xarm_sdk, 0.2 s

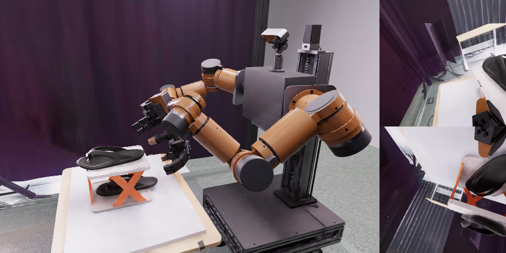R 592 -63 115, 87 -17 -46, -34 -88 -33, 115, tips -94 -59 160, -151 -179 146, -128 -201 141, -37 -90 42, -19 -109 35. L 698 84 315, 75 27 -61, 48 -85 21, 115, tips -93 59 160, -149 177 143, -127 202 140, -37 90 43, -18 109 36. Base. Camera 856 1122 729, -30 -89 -34, -95 32 0
right.set_servo_cartesian([591.9, -63.1, 114.7, -144.6, -55.5, -51.6])
right.set_gripper_position(652)
right.move_thumb(-94.1, -58.6, 160.4)
right.move_index(-151.0, -178.8, 145.5)
right.move_middle(-127.6, -200.7, 141.2)
right.move_ring(-37.3, -90.2, 42.4)
right.move_little(-18.9, -108.9, 34.8)
left.set_servo_cartesian([697.9, 84.4, 315.2, 160.6, -49.9, 44.8])
left.set_gripper_position(648)
left.move_thumb(-93.0, 59.1, 160.1)
left.move_index(-149.3, 177.3, 142.9)
left.move_middle(-127.3, 201.5, 140.0)
left.move_ring(-36.7, 90.4, 42.7)
left.move_little(-17.7, 108.6, 36.0)
base.move(0.0, 0.0, 0.0)

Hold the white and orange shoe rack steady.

right.set_servo_cartesian([587.9, -65.6, 118.0, -144.7, -55.5, -51.5])
right.set_gripper_position(649)
right.move_thumb(-94.0, -58.8, 160.3)
right.move_index(-151.4, -179.2, 145.4)
right.move_middle(-128.1, -201.2, 140.8)
right.move_ring(-37.7, -90.5, 41.9)
right.move_little(-19.3, -109.2, 34.2)
left.set_servo_cartesian([697.6, 91.3, 320.6, 160.5, -50.0, 44.8])
left.set_gripper_position(645)
left.move_thumb(-92.7, 59.3, 160.0)
left.move_index(-149.8, 177.9, 143.1)
left.move_middle(-127.4, 201.6, 139.9)
left.move_ring(-37.2, 90.7, 42.1)
left.move_little(-17.9, 108.7, 35.8)
